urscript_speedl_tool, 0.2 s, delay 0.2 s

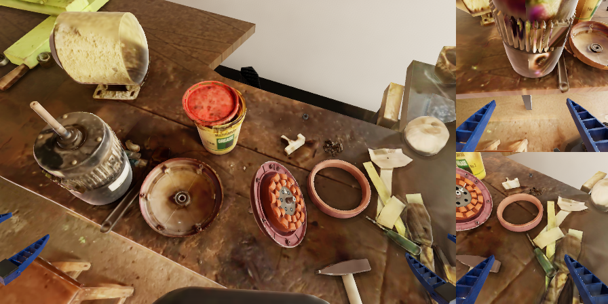R 399 535 94, -29 59 75, 94 3 34, 102. L -418 542 135, 36 57 74, 90 -2 -43, 102. Camera 659, 0 86 51, 100 0 0

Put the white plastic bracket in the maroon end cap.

speedl(in_tool([0.128, -0.031, 0.166, 0.73, 0.41, -0.33]), a=5) # right
rq_move(0) # right
speedl(in_tool([0.000, 0.000, 0.000, 0.00, 0.00, 0.00]), a=5) # left
rq_move(0) # left
